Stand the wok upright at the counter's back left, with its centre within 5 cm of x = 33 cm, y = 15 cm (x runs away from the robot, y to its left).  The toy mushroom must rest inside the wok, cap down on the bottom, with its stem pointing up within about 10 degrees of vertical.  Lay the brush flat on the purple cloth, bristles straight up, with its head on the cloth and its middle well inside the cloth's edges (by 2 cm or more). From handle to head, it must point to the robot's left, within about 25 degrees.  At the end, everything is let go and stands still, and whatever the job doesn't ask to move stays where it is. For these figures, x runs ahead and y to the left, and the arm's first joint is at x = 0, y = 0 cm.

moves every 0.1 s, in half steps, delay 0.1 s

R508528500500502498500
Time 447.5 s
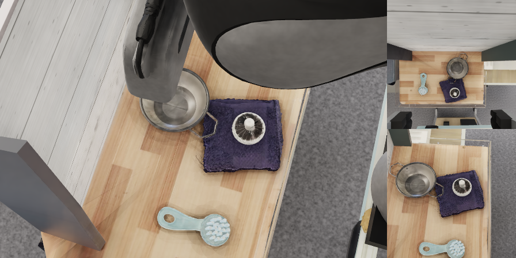C570 R500622317504600501526498596077e608534285

R515554501497504497500
R517574504497506495495
R513570505497506495495
R513564503499506494500
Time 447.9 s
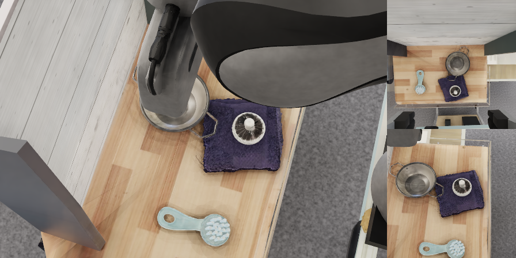C570 R504635318508600499530499596070e603532286

R515566503497506497493
R517568504497506497492
R517570504497506497500
R515568503499506494500
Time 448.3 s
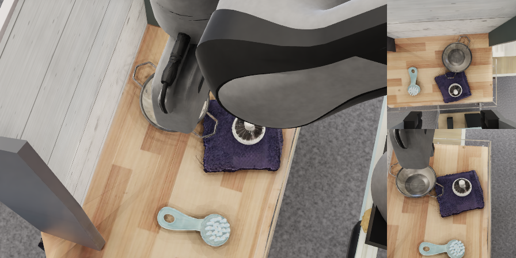C570 R507647318511599497533499594060e595530288

R515568503497506495494
R515568505497506497495
R515568505497506497495
R515564503497504497500
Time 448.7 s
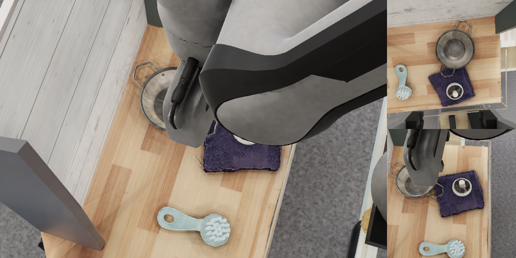C570 R511662318515599494537500593055e582528293

R511554502499504496500
R509542504500504498506
R507532503500504498500
R507526503
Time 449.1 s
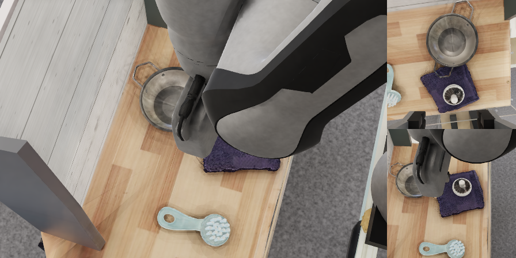C570 R514672319517598493540500592051e569528298

R504524501498502498500
R502518502
R502516502
R500514502
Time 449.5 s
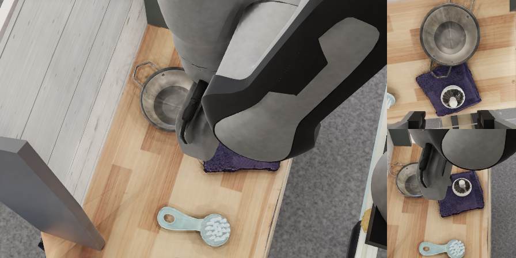C570 R515677319518598492541500591051e563529300

R502516502500502498500
R502516502
R500510502
R500504502
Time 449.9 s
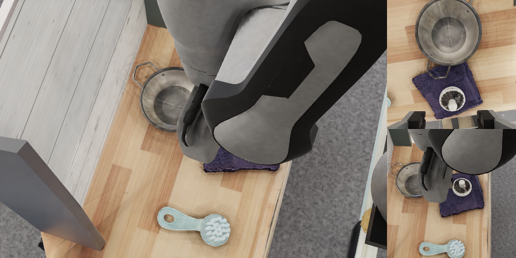C570 R515679319519598491542500591051e560530301

hold
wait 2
R512522497500500502495
R524544490500500502495
R528560489500500502491
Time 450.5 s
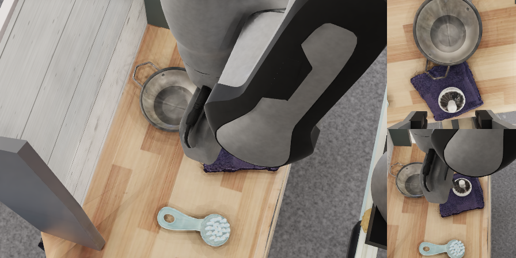C570 R518683318519598491542500591042e555532303

R517554492
R505536495
R502524498500500500506
R498510500500500502490
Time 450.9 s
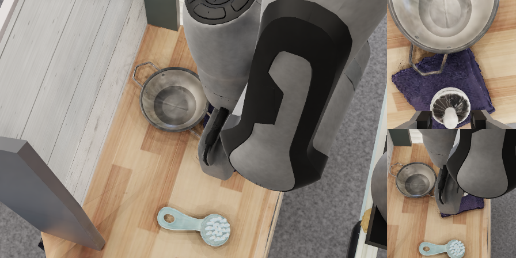C570 R521692317518598492542500591037e544536307

R500504500500500500495
R500502498500500500490
R500500498500500500490
R498500498500500500495
